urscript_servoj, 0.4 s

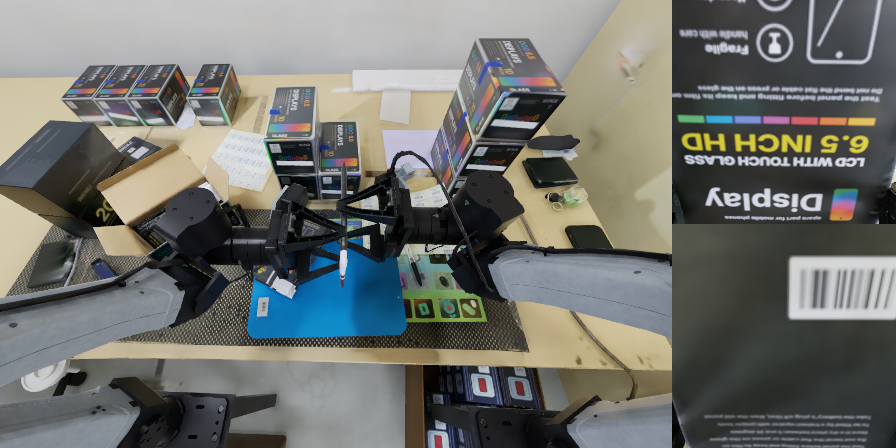R joints 29 99 41 62 -61 93, 274 13 211, -1 100 3, 1 3 -100, 98. L joints -27 85 29 54 63 -90, 233 27 209, 1 -100 -1, 2 -1 100, 92. Camera 61 11 560, 52 4 -85, 4 -100 -2
servoj([0.5093, 1.7315, 0.7147, 1.0767, -1.0676, 1.6156]) # right
rq_move(0) # right
servoj([-0.4640, 1.4757, 0.5111, 0.9396, 1.0993, -1.5685]) # left
rq_move(15) # left

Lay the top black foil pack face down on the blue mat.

servoj([0.5091, 1.7335, 0.7155, 1.0667, -1.0665, 1.6198]) # right
rq_move(42) # left
